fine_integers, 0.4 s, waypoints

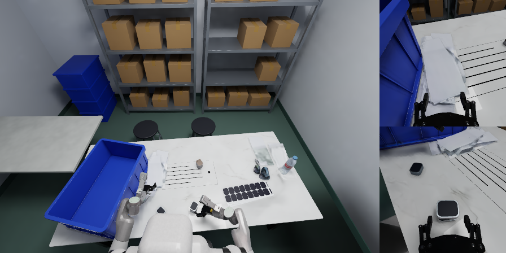R 300 -120 88, 37 69 -62, 88 -48 -1, 70. L 458 230 121, 78 -10 -61, -15 -99 -2, 70. Camera -48 -69 1257, 68 0 -73, -1 -100 -1
29979,-11997,8771,-21319,-12651,-10317,7000,45760,23027,12074,27708,-2252,13631,7000

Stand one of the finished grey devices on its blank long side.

31463,-9306,6337,-21269,-12628,-10379,7000,45760,23027,12074,27708,-2252,13631,7000
